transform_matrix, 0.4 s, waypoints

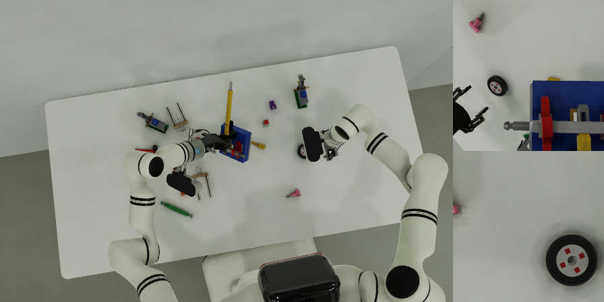R 373 -277 44, -1 -1 -100, 100 -7 -1, 59. L 449 37 198, 18 -64 -74, 61 67 -43, 22. Camera 222 81 1385, 16 -3 -99, -25 -97 -1
right matrix: 0.066 0.998 -0.009 0.373 0.998 -0.066 -0.006 -0.277 -0.007 -0.009 -1.000 0.044; gripper: 0.059
left matrix: -0.770 0.611 0.183 0.449 0.376 0.666 -0.644 0.037 -0.515 -0.427 -0.743 0.198; gripper: 0.022

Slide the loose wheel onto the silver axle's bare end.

right matrix: 0.066 0.998 -0.009 0.373 0.998 -0.066 -0.007 -0.277 -0.007 -0.008 -1.000 0.044; gripper: 0.060
left matrix: -0.912 0.365 0.187 0.445 0.150 0.721 -0.677 0.038 -0.382 -0.589 -0.712 0.192; gripper: 0.000
